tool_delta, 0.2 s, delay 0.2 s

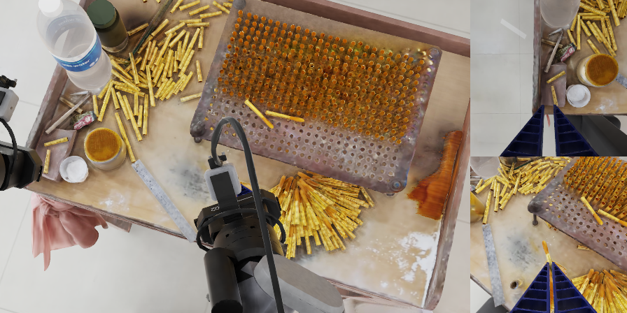R -4 919 151, -16 72 68, 95 -8 31, 6. L -328 899 195, 10 93 36, 97 0 -25, 15. Camera 996, 0 98 21, 100 0 0

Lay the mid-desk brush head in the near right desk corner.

R438582450478497525494 L500500500500500500499
